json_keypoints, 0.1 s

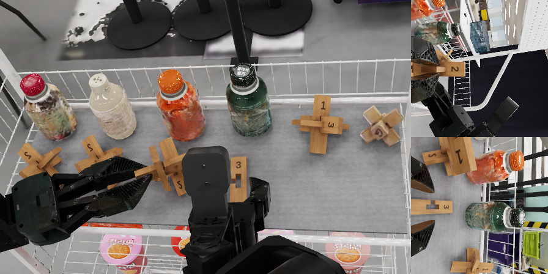R 553 -53 47, 82 8 -57, 10 -100 0, 42. L 511 56 135, 42 -91 -4, -90 -41 -12, 8. Camera 151 -202 733, 56 24 -79, 14 -97 -19
{"right": {"points": [454.8, -63.0, 116.0, 549.7, -22.5, 47.4, 555.7, -83.8, 47.2]}, "left": {"points": [460.5, 164.5, 139.7, 498.3, 50.0, 133.1, 523.4, 61.4, 136.5]}}

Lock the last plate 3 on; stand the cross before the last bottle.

{"right": {"points": [454.3, -62.8, 113.6, 549.2, -21.7, 45.1, 555.4, -83.9, 44.9]}, "left": {"points": [460.8, 164.6, 140.0, 501.9, 51.6, 133.9, 520.0, 59.8, 136.3]}}
